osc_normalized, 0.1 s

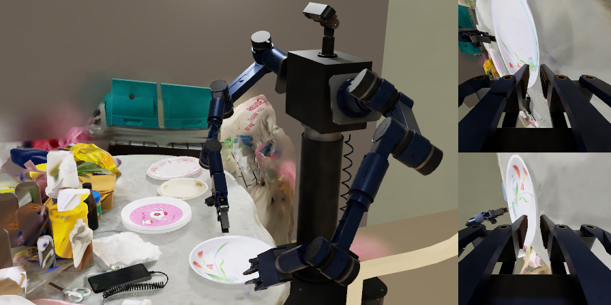R 434 264 55, 16 84 -52, -11 -51 -86, 19. L 473 566 61, 15 -76 -63, 4 64 -76, 17. Camera 935 1678 851, -32 -88 -34, -94 34 0

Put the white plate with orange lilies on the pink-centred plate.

[0.000, 0.003, -0.005, 0.000, 0.000, 0.000, 0.45, 0.000, -0.002, -0.006, 0.000, 0.000, 0.000, 0.51]
